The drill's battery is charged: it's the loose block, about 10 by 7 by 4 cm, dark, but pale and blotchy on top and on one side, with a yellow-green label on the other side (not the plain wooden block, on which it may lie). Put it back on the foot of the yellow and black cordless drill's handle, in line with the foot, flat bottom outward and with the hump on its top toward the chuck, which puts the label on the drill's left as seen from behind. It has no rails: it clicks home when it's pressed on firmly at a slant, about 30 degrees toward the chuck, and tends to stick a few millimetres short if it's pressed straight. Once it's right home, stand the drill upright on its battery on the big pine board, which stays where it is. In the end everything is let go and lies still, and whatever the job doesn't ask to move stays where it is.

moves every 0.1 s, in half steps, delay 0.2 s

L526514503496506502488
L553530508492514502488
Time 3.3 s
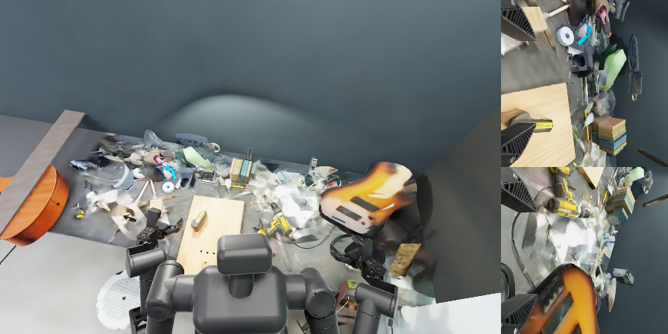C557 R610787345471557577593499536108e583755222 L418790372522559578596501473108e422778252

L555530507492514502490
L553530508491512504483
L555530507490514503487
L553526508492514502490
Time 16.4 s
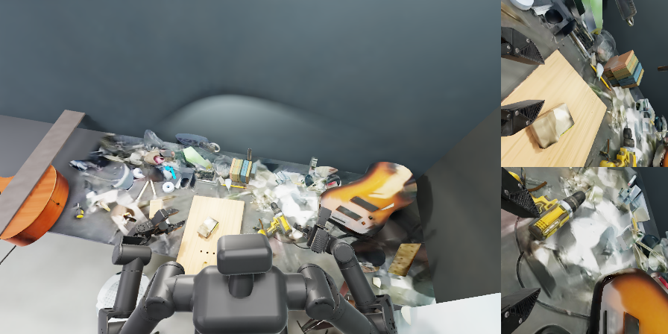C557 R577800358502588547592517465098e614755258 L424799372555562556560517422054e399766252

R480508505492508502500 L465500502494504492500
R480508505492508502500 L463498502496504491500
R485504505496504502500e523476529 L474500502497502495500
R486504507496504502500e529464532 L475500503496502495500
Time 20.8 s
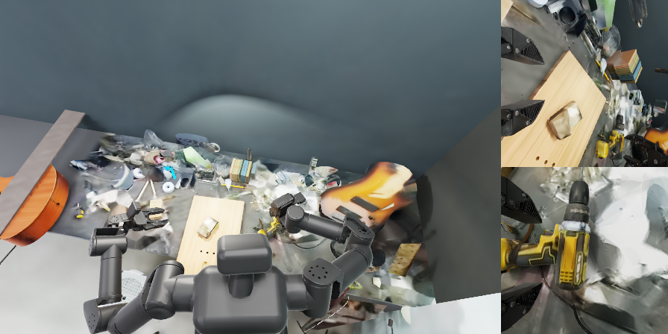C557 R545819370500600500552500414086e609739321 L408799372569558543553499415054e391762263

hold
R499512498500502500516
R500524496499502498516
R500530491497502499512
R498528492498500501505e497494508
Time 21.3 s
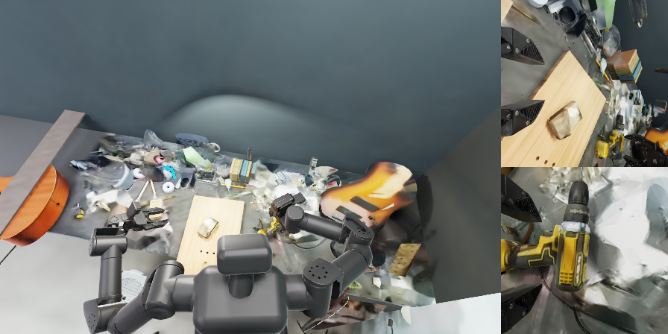C557 R545821370500600500551500414096e609740321 L408799372569558543553499415054e391762263

R499524494e498490510
R504518498
R504518498
R500518496499502498500
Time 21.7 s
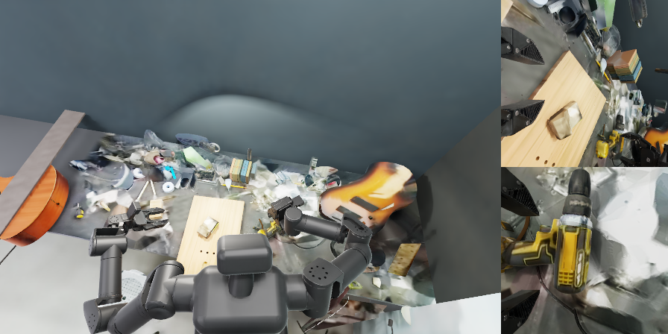C557 R545826369500600500551500414101e608740322 L408799372569558543553499415054e391762263

R500518496
R498516496
R501514497
R499512498e498494505
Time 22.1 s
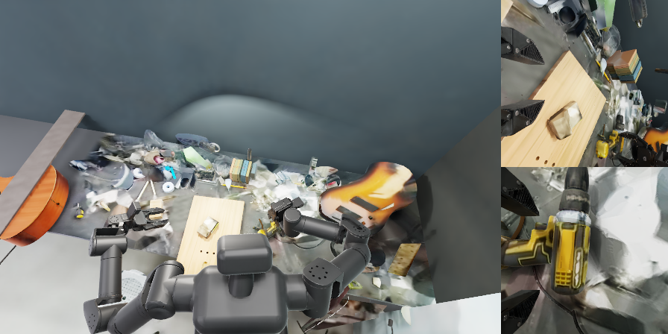C557 R545829368500600500550499413101e607741322 L408799372569558543553499415054e391762263

R500512500e499492507
R501508502
R500508500
R499510498
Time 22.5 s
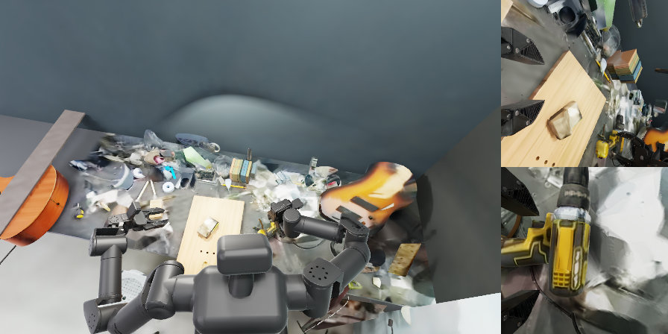C557 R545831368501600499550499413101e607740323 L408799372569558543553499415054e391762263

R499512498
R499512498
R499510498
R499510498
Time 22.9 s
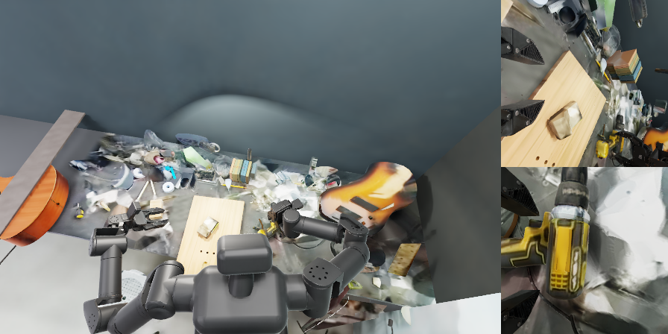C557 R545833368500600500550499413101e607741323 L408799372569558543553499415054e391762263

R499512498
R499512498
R501506497500500500460
R501502497500500500460
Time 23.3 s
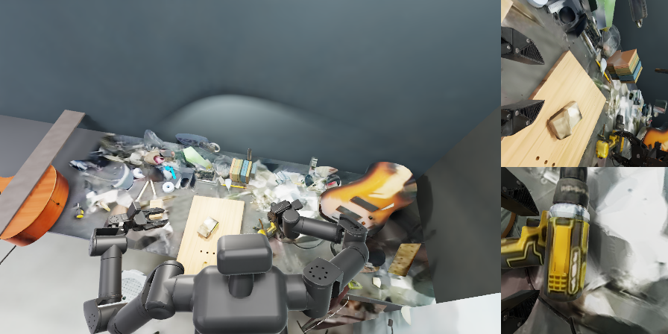C557 R545835368500600499550499413101e606742323 L408799372569558543553499415054e391762263

R500502500500500500460
R500502500500500500460
R500500500500500500460
R499500498500500500460
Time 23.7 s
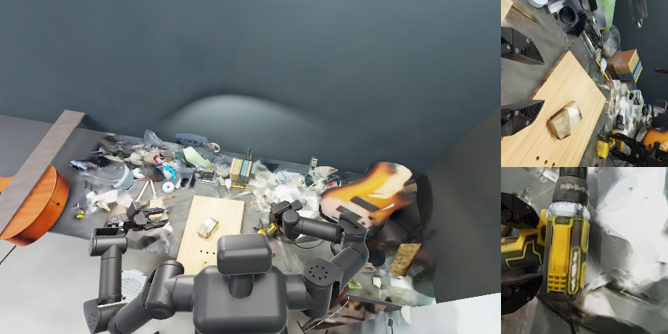C557 R545835368500600500550499413054e606742323 L408799372569558543553499415054e391762263

R502502495498500501460
R502502495498500501460
R502502495497500499460
R502502495
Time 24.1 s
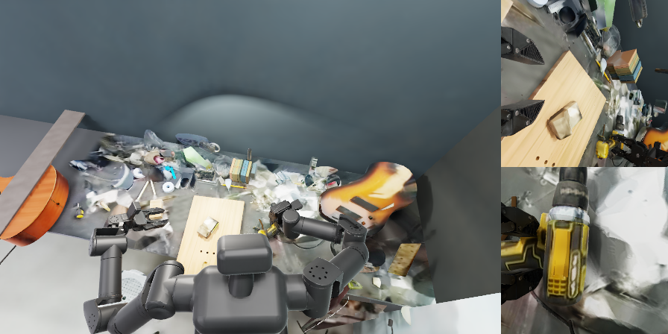C557 R544835369500600500550500413043e606742323 L408799372569558543553499415054e391762263

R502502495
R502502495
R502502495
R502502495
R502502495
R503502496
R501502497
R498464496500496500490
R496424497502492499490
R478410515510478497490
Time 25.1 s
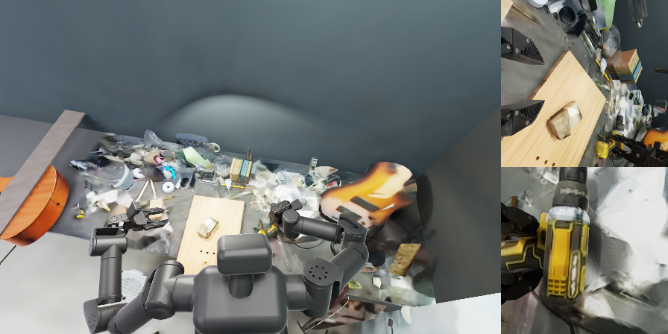C557 R545834366501600497551497414043e606740324 L408799372569558543553499415054e391762263

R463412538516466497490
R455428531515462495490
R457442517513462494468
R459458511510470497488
